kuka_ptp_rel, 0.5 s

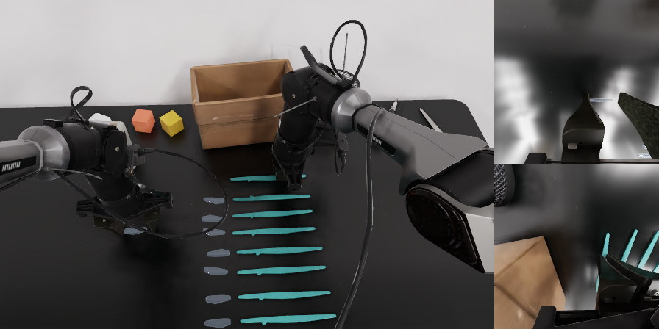R joints 30 138 -119 5 68 116, 438 -37 21, 5 10 -99, -100 -6 -5, 6. L joints -16 111 -64 1 46 -19, 335 221 17, 2 -1 -100, 11 -99 1, 51. Camera 22 29 593, 61 0 -79, -1 -100 -1

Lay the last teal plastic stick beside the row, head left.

R: PTP_REL {A1 -0.05, A2 -0.74, A3 1.63, A4 -0.22, A5 -0.56, A6 0.02}
R: GRIP(17.3)
L: PTP_REL {A1 0.03, A2 -0.13, A3 0.03, A4 -0.06, A5 -0.14, A6 0.42}
L: GRIP(33.0)
